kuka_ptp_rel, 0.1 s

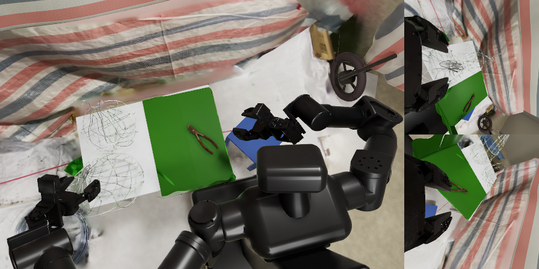R joints -48 -49 56 -142 -107 51 -59, 335 5 217, 49 50 -71, 71 -70 0, 64. L joints 124 42 103 -108 75 13 -48, 237 609 308, 57 -22 -79, -35 -94 1, 75. Camera 78 220 1216, 23 -6 -97, -24 -97 0

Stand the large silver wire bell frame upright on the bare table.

R: GRIP(64.9)
L: PTP_REL {A1 -0.03, A2 -2.37, A3 0.74, A4 0.87, A5 0.03, A6 -0.24, A7 -3.13}
L: GRIP(74.4)
